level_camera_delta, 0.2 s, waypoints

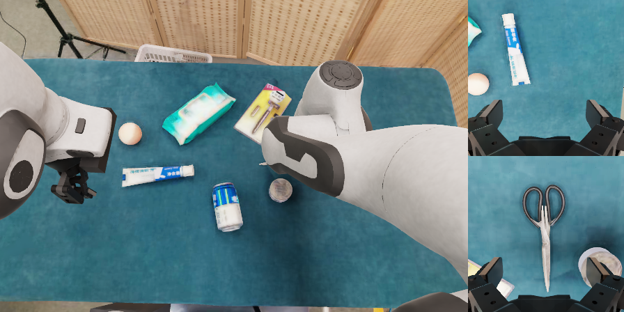R 177 755 307, 0 100 0, 2 0 -100, 85. L -248 554 184, 1 100 0, -6 0 -100, 85. Camera 854, 1 93 36, 100 -1 0

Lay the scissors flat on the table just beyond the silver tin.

R500498499500500500499
